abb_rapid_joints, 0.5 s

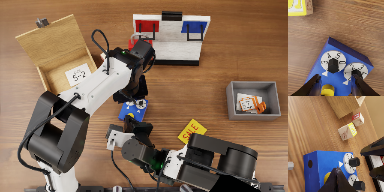R joints 69 113 31 49 40 -35, 238 79 51, 83 38 -41, 54 -35 76, 0. L joints -31 110 78 -57 -1 -41, 303 68 73, 1 -1 -100, 18 -98 1, 31. Camera 12 24 910, 33 0 -94, -2 -100 -1
T_ROB_R: MoveAbsJ [69.4,113.2,31.5,49.0,39.9,-34.9], vmax, fine, tool0;
T_ROB_R: g_MoveTo 0.0;
T_ROB_L: MoveAbsJ [-31.2,110.5,77.7,-56.8,-0.6,-41.3], vmax, fine, tool0;
T_ROB_L: g_MoveTo 30.9;

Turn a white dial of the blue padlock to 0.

T_ROB_R: MoveAbsJ [69.3,113.4,31.1,47.7,39.5,-34.5], vmax, fine, tool0;
T_ROB_L: MoveAbsJ [-30.8,111.9,75.0,-53.5,-0.4,-40.3], vmax, fine, tool0;
T_ROB_L: g_MoveTo 31.5;
